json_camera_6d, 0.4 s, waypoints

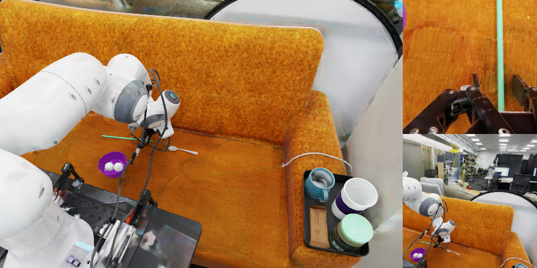R -271 29 1310, -48 50 72, 13 -77 62, 45. Camera 1065, 0 -61 -79
{"arm": {"position": [-0.271, 0.029, 1.310], "rotation": [-0.870, -0.391, -0.301, 0.133, -0.772, 0.621], "gripper": 0.045}}

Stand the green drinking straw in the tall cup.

{"arm": {"position": [-0.273, 0.028, 1.308], "rotation": [-0.869, -0.387, -0.307, 0.126, -0.774, 0.620], "gripper": 0.005}}
